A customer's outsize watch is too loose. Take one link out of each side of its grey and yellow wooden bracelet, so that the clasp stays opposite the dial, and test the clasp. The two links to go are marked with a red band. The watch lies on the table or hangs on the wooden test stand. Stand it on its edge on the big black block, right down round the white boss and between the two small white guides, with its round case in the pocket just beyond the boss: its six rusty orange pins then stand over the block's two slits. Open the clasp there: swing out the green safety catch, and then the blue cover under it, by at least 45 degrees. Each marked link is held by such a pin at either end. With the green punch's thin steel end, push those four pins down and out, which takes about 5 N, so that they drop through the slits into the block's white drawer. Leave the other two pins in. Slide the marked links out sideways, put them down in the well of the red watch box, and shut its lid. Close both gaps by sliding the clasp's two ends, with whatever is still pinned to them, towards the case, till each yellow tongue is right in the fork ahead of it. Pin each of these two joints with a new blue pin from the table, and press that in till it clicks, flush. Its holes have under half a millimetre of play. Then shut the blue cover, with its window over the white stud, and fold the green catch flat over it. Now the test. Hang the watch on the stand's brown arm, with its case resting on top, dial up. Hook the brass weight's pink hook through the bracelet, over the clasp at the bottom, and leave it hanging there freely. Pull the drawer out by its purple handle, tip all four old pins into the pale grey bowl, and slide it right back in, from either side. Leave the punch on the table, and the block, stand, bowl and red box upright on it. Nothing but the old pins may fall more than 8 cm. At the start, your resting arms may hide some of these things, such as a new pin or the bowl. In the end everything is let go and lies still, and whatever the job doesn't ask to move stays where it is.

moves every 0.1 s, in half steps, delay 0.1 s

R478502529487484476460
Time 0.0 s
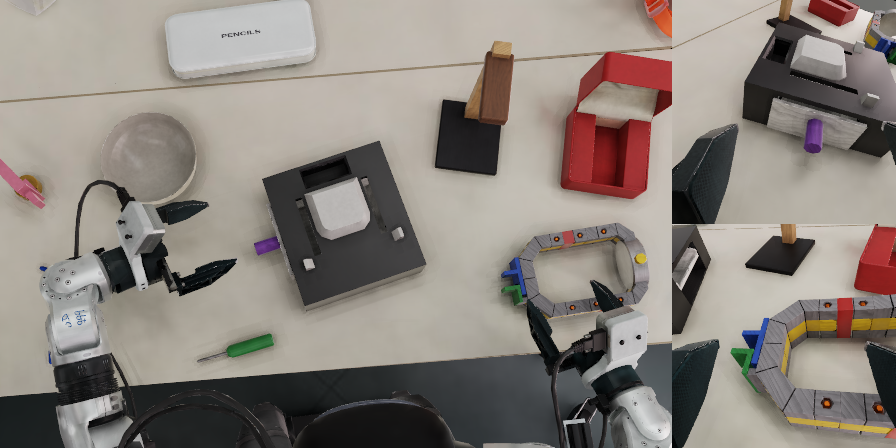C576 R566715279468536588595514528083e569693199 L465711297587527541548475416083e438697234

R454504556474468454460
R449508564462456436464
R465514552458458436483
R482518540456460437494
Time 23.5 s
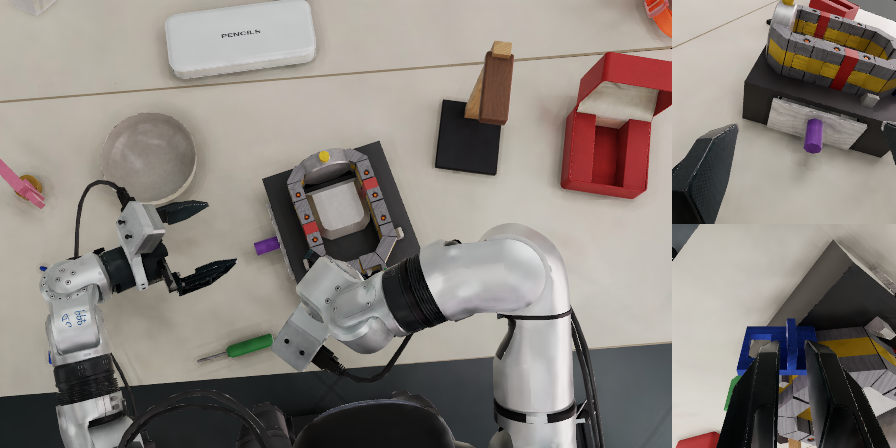C576 R502712277509599512422500563014e535646273 L465711297587527541548475416083e438697234

R500448502
R500464500
R498482498
R500496498
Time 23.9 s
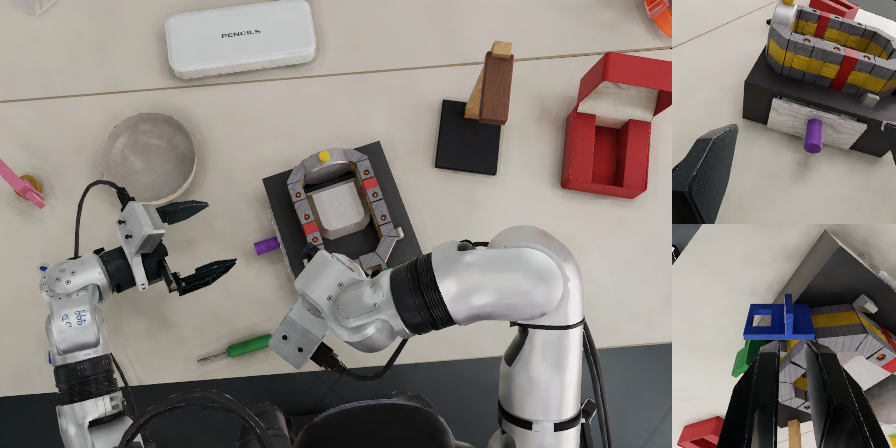C576 R502706278509599512422500563014e536642272 L465711297587527541548475416083e438697234

R500496502
R500496502
R500496502
R500496502
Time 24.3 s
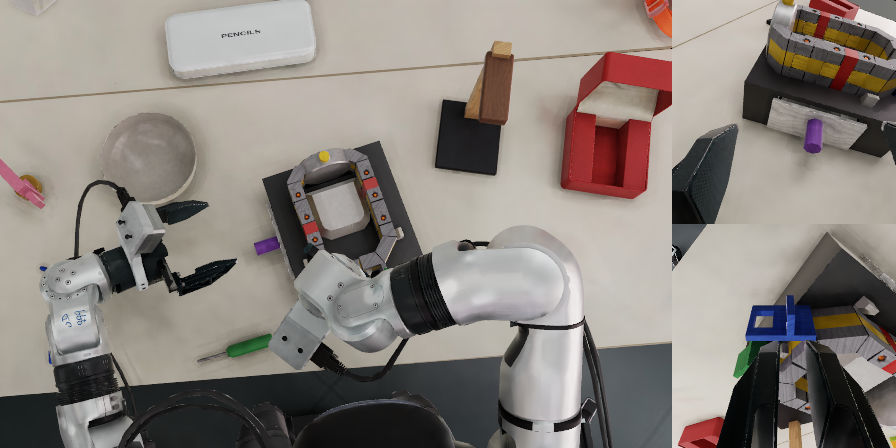C576 R502706278509599512422500563014e536642272 L465711297587527541548475416083e438697234

hold
hold
hold
hold
R512496514490518527540 L506496475490512531460
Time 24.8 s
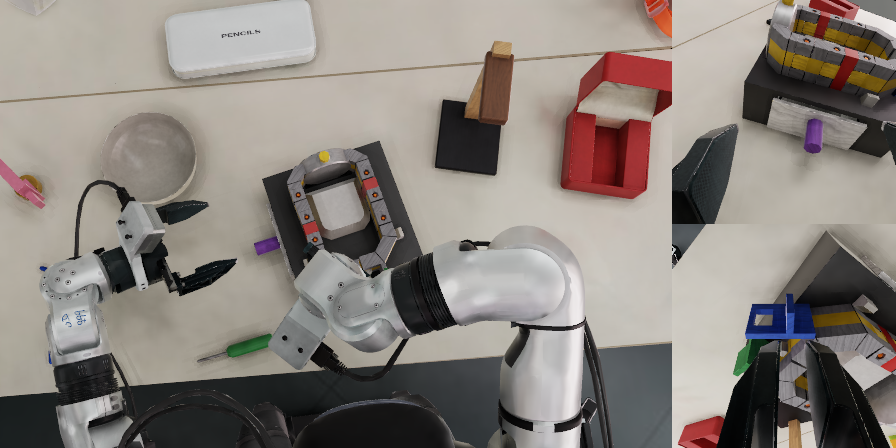C576 R502706278509599512422500563014e541643272 L465711297587527541548475416083e437696234

R526490528481534552540 L509490447482524560460
R536490531474544569540 L516500426475530581461
R527490526476540571536 L519512422472530585479
R524486528478542574523 L515524423474526587491
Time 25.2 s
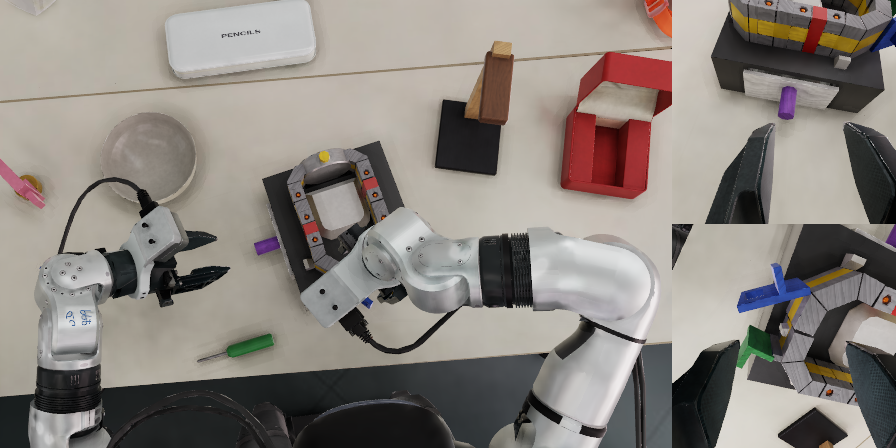C576 R509704285475597502447485583074e559648269 L467709287573565522541484410032e432687234

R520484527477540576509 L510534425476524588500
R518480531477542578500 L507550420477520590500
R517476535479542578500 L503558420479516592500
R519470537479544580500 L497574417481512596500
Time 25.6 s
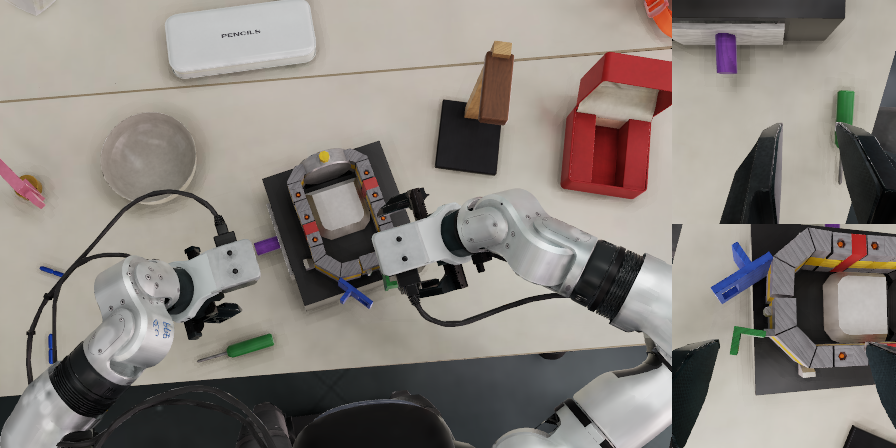C576 R515703290436577502482483597082e576656260 L471714275531595505531495405030e432674243

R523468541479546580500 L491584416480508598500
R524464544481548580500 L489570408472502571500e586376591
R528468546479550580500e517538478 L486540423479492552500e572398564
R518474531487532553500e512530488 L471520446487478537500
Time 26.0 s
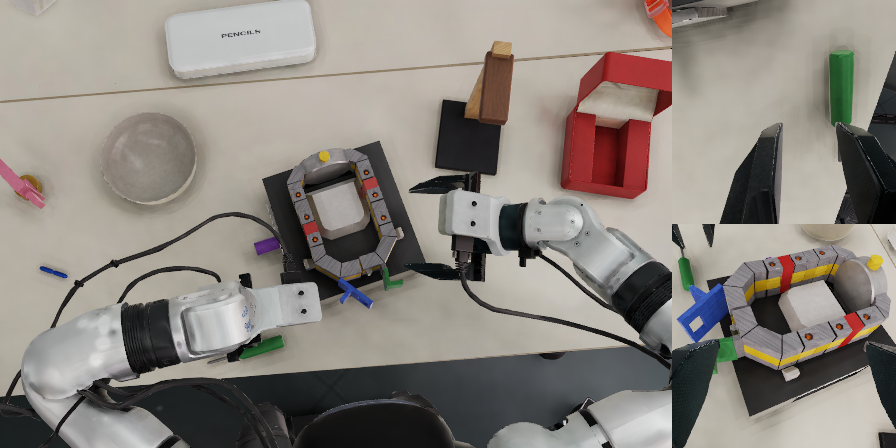C576 R521701297411543517517498598082e581661254 L473723269496600502518502402030e440663257

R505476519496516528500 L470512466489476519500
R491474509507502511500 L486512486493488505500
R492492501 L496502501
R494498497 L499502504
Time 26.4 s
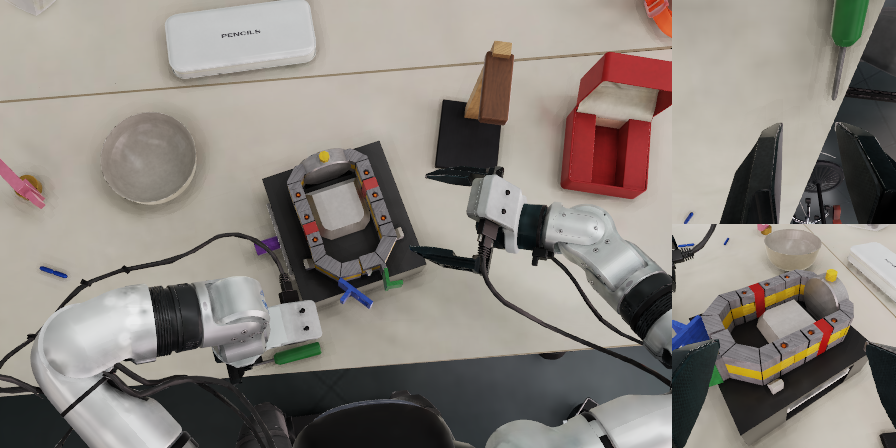C576 R522698300409534523524500597082e583663252 L469724263488599495527499404030e444656259

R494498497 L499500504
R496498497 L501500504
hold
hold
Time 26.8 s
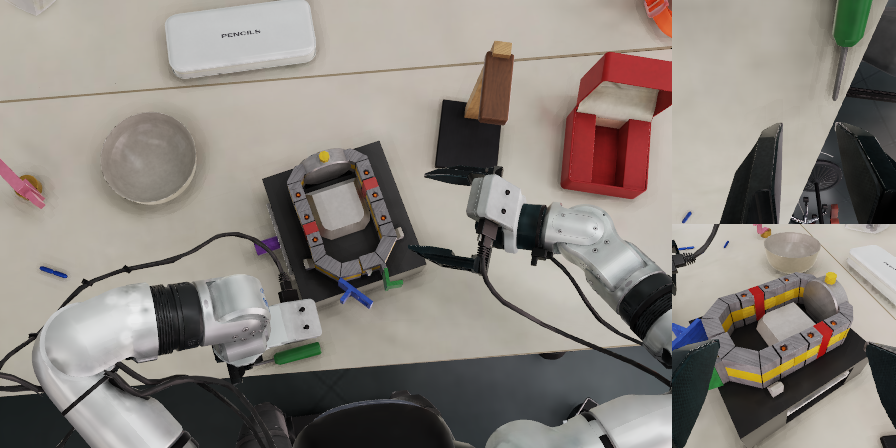C576 R522698300408533523525501597082e583663252 L469725264488599496528499404030e445656260

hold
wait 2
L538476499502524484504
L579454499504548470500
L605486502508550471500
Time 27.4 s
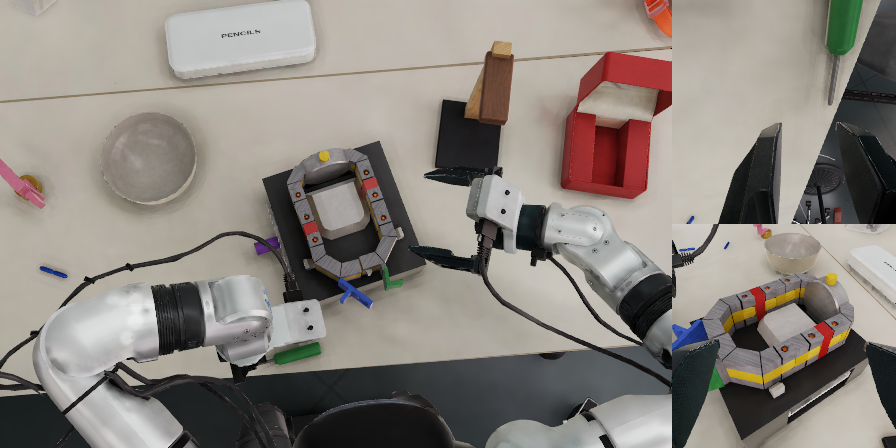C576 R522698300408533523525501597082e583663252 L476721264496600497517497402033e447656261

L607532503507538479500e563522543
L570538502504518486500e548522533
L525520506503504494500
L501506506
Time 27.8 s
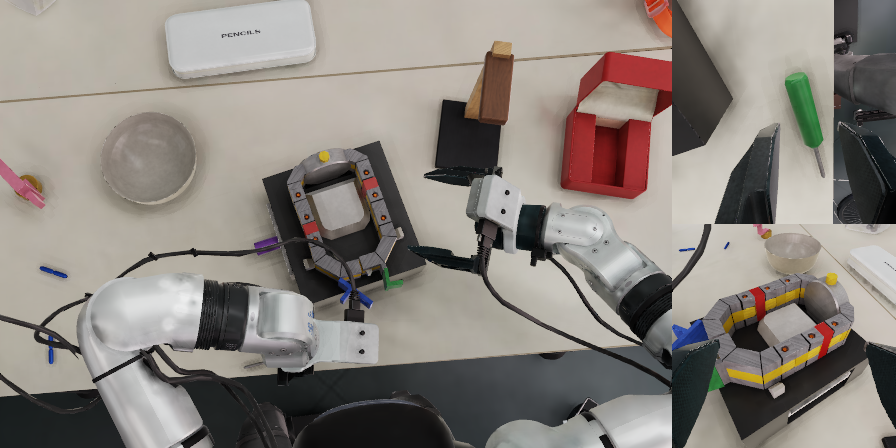C576 R522698300408533523525501597082e583663252 L488725263504600499500499400033e453658265

L502502502
hold
hold
hold
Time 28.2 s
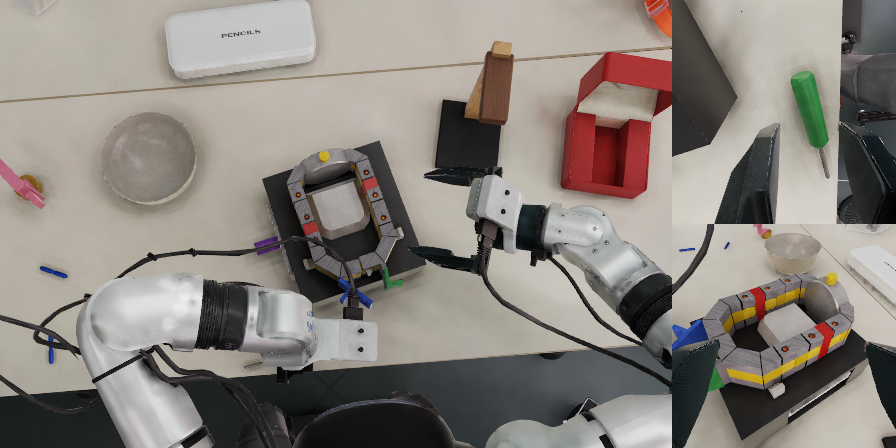C576 R522698300408533523525501597082e583663252 L489725264505600499500499400033e453659265

L498518498500496500500
L497534495500492500500
L496536497502492500500
L498530500502494500500
L500524502
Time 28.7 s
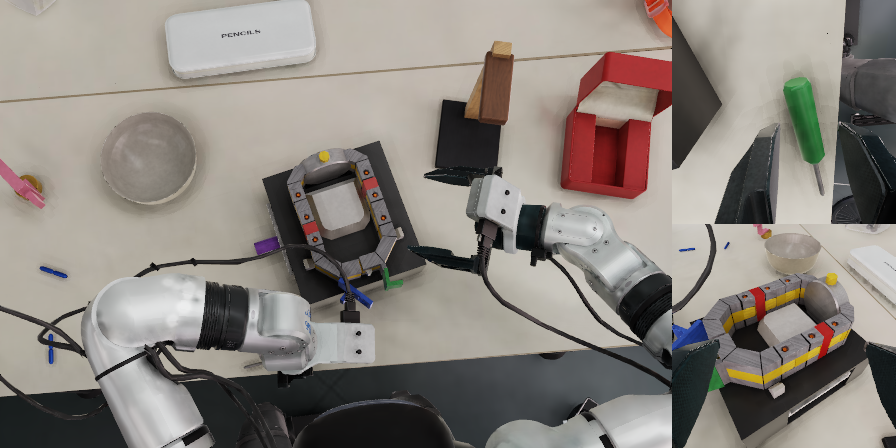C576 R522698300408533523525501597082e583663252 L488731262505600499504499400033e453662266

L500522502
L499512504
L499504504
L500500502502500500466
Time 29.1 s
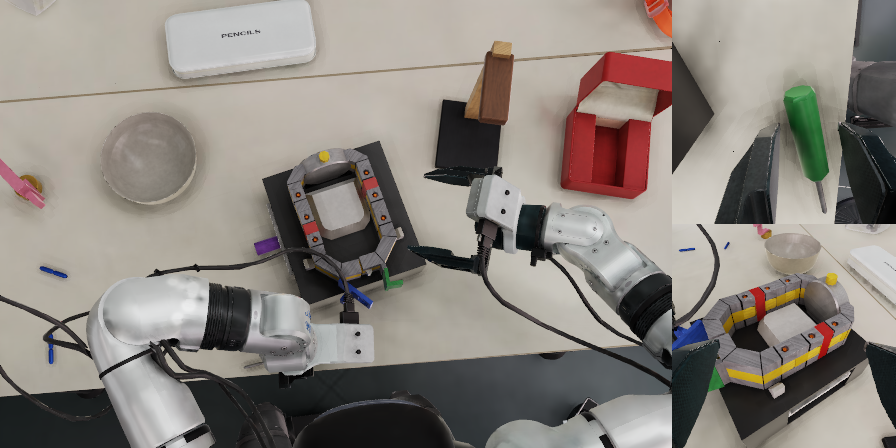C576 R522698300408533523525501597082e583663252 L488733263505600499505499400033e453664266

L500500500502500500466
L500500500500500500480
L500500498500502500484
L500500498500502500485
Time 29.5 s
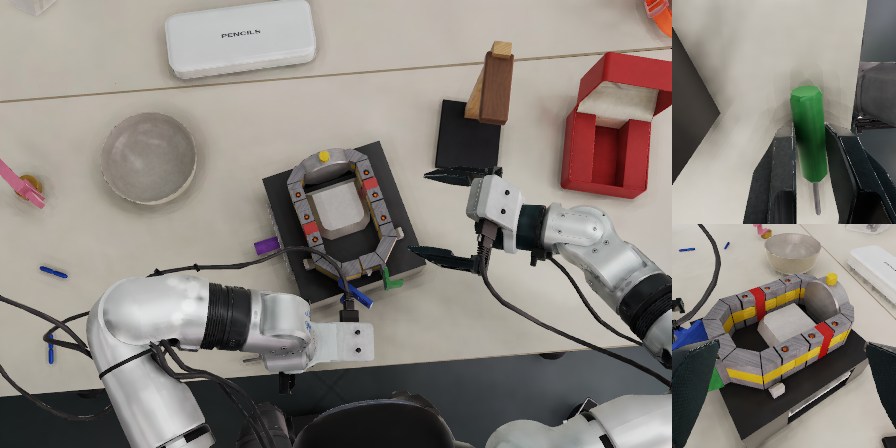C576 R522698300408533523525501597082e583663252 L488734263505600500505500400017e453664266

L500500498500500500485
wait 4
L500500500500500500514
L500500500500500500505
hold
hold
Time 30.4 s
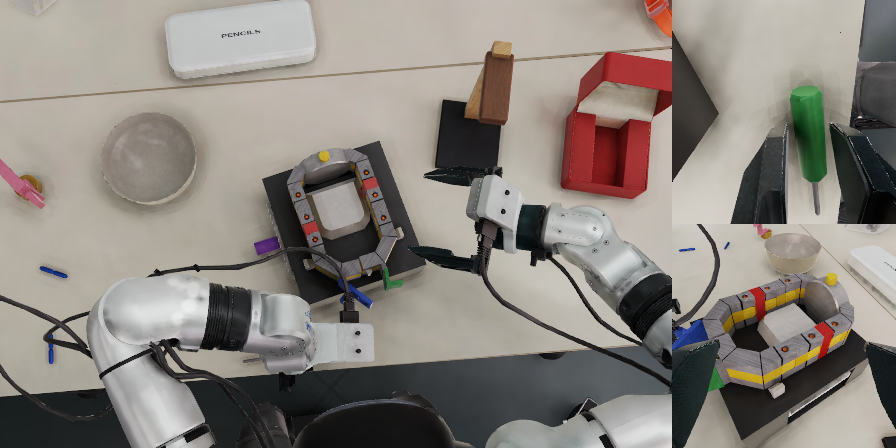C576 R522698300408533523525501597082e583663252 L488734263505600500505500400022e453664266

hold
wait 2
L500500500500490500500
L500500500500480500500
L500500500500482500500
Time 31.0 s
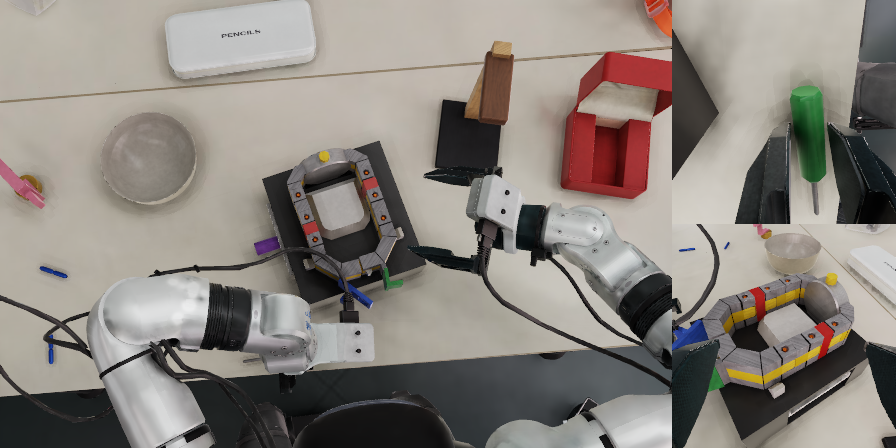C576 R522698300408533523525501597082e583663252 L488733263505600501509500400021e453665266

L498500500498490500500
L498500500500496500479
L500500502500498500479
L500500500500498500485
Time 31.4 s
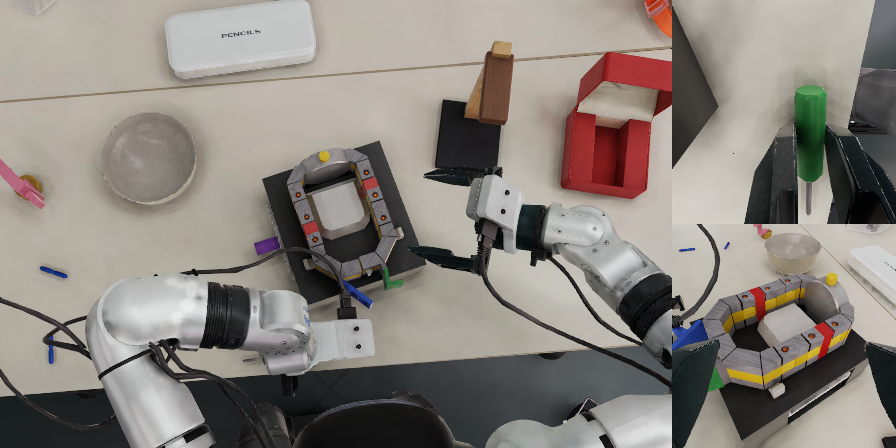C576 R522698300408533523525501597082e583663252 L488733263505600501513500401016e453665266

L500502500500498500486
L500502500500498500486
hold
hold
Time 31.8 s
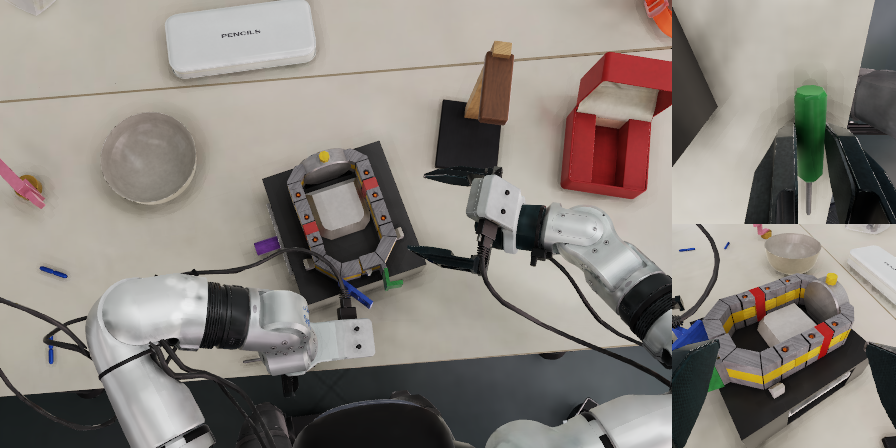C576 R522698300408533523525501597082e583663252 L488733263505600501514500401016e453664266

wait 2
L500486500
L500472500
L500454500
L502444498
L489420519502496474490
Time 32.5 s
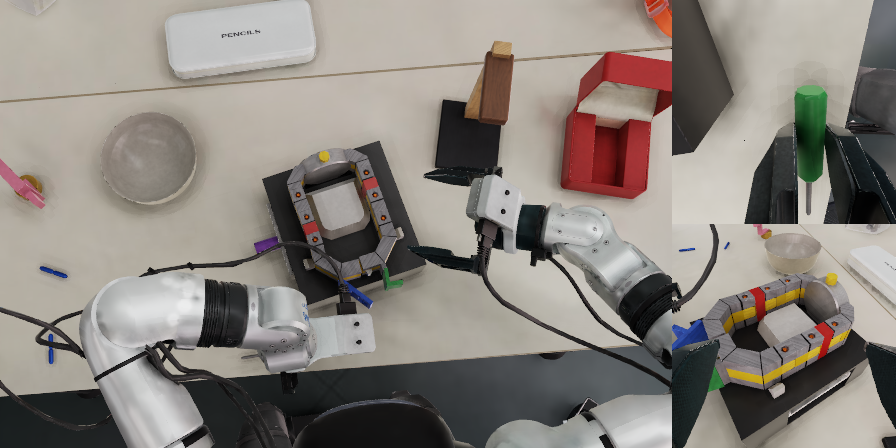C576 R522698300408533523525501597082e583663252 L488726265505600504513503401016e449657262

L475402537503488448490
L471388561512488431490
L484378570520496426490
L495374582529494423490
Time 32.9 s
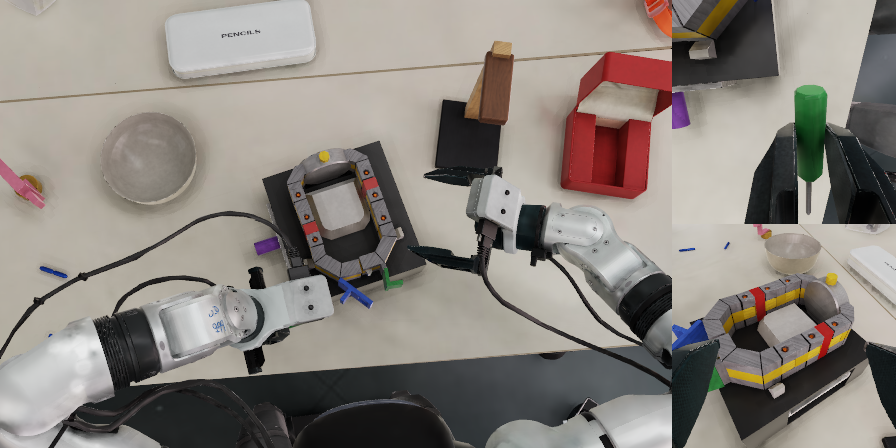C576 R522698300408533523525501597082e583663252 L483708273541591509527497404016e436649245

L498372589532490418490
L510378590534488416490
L517376595538484412490
L541382601541482411490
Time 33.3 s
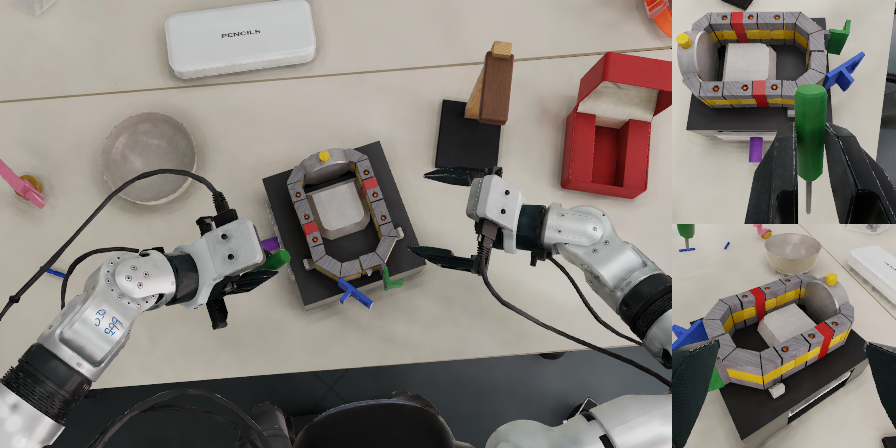C576 R522698300408533523525501597082e583663252 L483690288577557528536497407016e430653236

L556386605543482411490
L585418599541482423490
L601438591539482435490
L612492564528486455490e550584592
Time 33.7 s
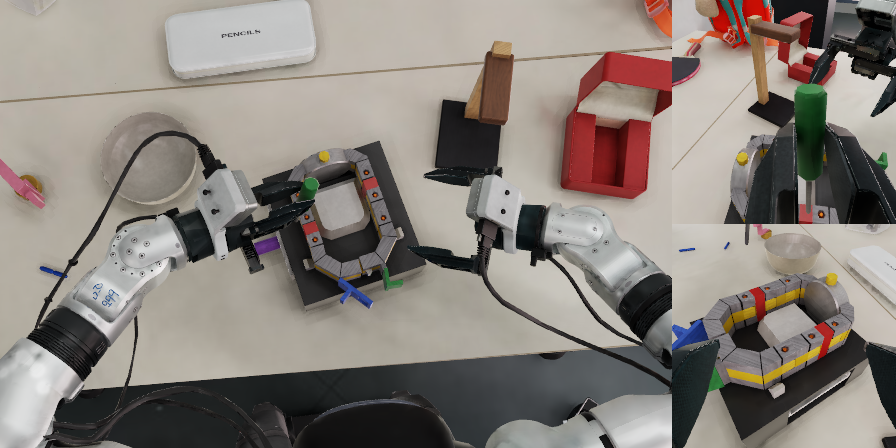C576 R522698300408533523525501597082e583663252 L499680304590511542542496409016e434661246

L611528548522488471490e562596577
L567528527518492486490
L524506519517494494490
L494500511512494498490
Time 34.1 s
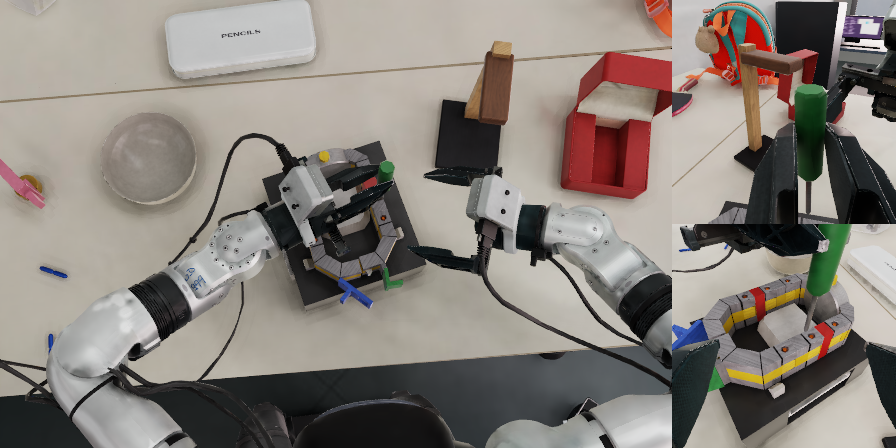C576 R522698300408533523525501597082e583663252 L513688309588498547547496412016e442673258

L502504502508500497490
L502496502506500499490
L502490500506502499490
L502488500
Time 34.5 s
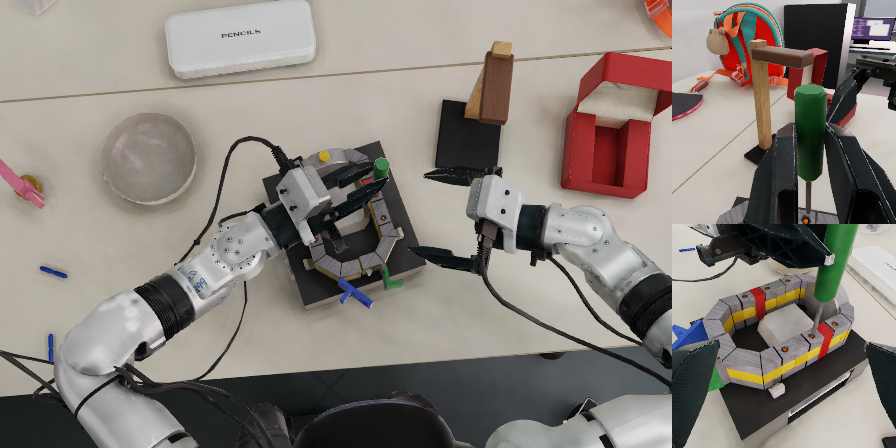C576 R522698300408533523525501597082e583663252 L512690310588497548548497412016e442676258

L502486500
L502486498
L504486499
L504486499
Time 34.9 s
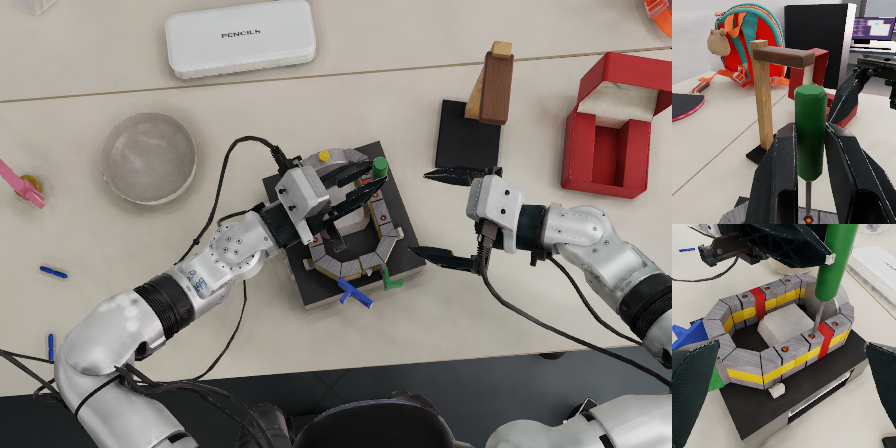C576 R522698300408533523525501597082e583663252 L512690310588496548548498412016e442676258

L502488500
L502492500
L500496500
hold
